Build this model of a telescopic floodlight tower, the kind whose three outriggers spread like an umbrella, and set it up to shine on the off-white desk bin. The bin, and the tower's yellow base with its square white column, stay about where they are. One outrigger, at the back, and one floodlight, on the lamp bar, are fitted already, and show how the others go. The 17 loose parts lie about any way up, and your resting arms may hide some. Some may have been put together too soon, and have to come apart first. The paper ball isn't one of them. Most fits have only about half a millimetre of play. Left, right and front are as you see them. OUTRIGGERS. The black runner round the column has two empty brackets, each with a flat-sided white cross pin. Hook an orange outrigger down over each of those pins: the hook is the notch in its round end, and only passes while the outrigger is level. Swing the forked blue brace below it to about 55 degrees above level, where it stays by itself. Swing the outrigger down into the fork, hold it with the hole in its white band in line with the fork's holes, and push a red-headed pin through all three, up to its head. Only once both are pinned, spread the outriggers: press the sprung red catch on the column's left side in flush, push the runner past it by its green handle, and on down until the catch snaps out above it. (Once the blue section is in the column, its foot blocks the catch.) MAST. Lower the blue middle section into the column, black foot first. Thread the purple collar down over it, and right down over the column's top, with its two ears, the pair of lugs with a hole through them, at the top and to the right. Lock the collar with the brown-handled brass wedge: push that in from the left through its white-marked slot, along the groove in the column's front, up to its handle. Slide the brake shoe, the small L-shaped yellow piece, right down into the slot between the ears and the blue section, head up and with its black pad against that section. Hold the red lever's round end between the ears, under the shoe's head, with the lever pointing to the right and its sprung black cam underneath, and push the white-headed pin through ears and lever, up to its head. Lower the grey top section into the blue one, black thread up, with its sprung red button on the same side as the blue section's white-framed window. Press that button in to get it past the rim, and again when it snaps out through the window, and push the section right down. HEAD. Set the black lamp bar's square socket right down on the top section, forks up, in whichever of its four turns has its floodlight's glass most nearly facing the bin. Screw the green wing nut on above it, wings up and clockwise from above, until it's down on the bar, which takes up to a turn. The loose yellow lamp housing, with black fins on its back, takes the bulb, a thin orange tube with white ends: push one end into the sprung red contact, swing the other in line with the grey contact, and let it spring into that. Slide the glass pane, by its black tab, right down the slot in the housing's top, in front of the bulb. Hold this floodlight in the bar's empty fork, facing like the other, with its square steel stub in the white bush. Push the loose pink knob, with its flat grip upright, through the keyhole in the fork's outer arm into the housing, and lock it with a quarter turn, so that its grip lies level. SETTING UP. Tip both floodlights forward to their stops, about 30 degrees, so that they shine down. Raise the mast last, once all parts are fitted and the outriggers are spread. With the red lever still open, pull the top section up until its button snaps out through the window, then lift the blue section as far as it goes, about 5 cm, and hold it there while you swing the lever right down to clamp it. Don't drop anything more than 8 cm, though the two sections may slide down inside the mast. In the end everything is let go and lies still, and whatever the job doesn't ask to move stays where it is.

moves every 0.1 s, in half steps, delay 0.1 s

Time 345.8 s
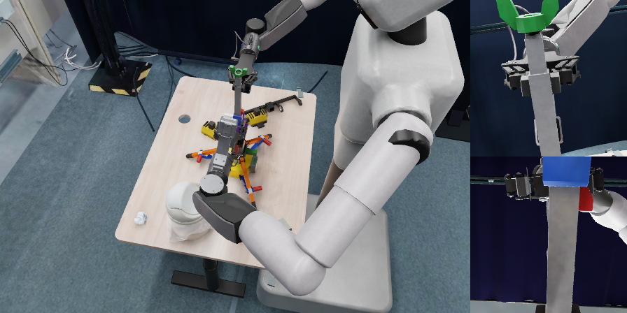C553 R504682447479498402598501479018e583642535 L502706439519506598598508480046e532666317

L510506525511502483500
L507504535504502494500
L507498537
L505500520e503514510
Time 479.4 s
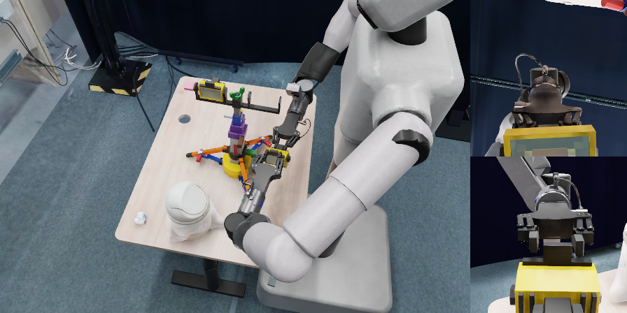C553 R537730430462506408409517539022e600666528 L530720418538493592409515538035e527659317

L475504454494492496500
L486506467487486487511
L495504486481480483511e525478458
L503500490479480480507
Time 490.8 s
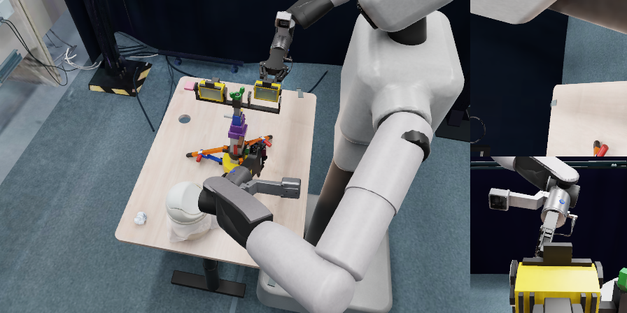C553 R527686458476501403403501524022e605638537 L523703411543537583505590457030e537645301

L503464520520508499490
L503464518520508499490
L503466518520508499490
L501480512512504499490
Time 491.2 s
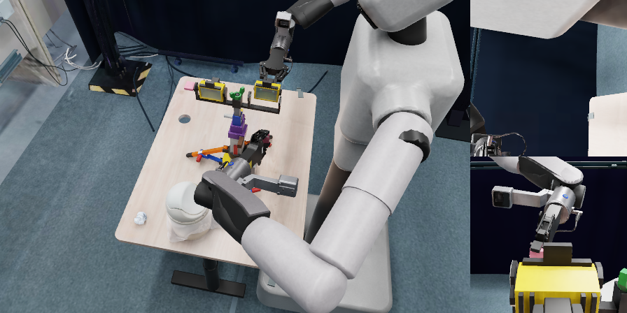C553 R527686458476501403403501524022e605638537 L525694415549522584502596473029e535648304

L499484510512504499490e483496511
L499480508516506499490e481496515
L499484508514506501490
L497486508512506501490
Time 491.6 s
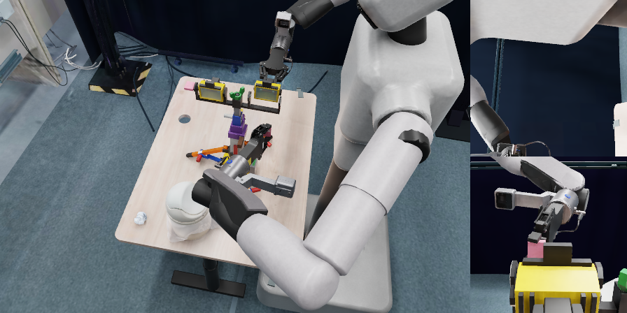C553 R527686458476501403403501524022e605638537 L525690417553513584502599483029e533649306

L497488508510504501490
L499488508518506499490e478504520
L501488508526510500490e472508530
L499494508520510499490
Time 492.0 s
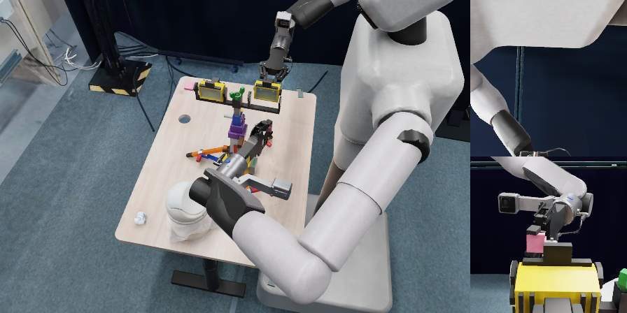C553 R527686458476501403403501524022e605638537 L526687418558502582502600496029e530651309

L496496506508504501490
L496500502
hold
hold
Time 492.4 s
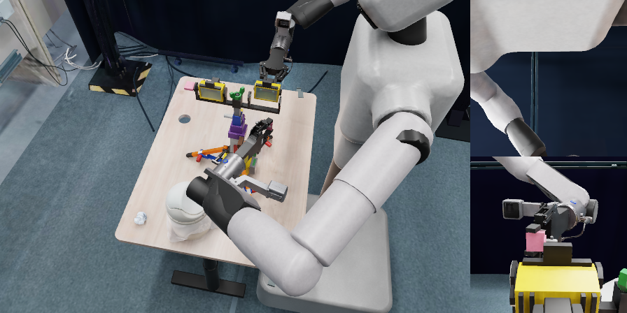C553 R527686458476501403403501524022e605638537 L526686419559499581501600500029e528652311

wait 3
R498500494
R497500490
R499500488
R497500488
R497500488
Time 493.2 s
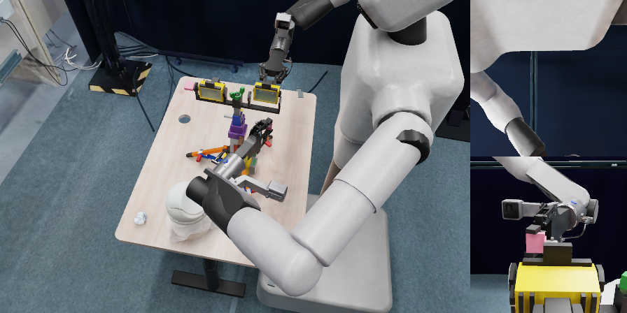C553 R526686456476501403403501524022e604639537 L526686419559499581501600500029e528652311

R497498488
R497500488
R499500488
R499500488
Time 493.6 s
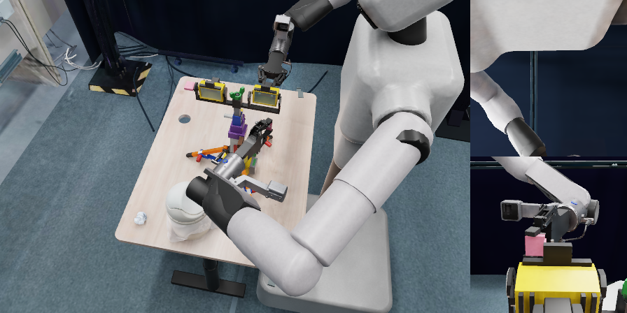C553 R526686454476501403403501524022e604640537 L526686419559499581501600500029e528652311

R499500490
R497498490
R497498490
R497500488
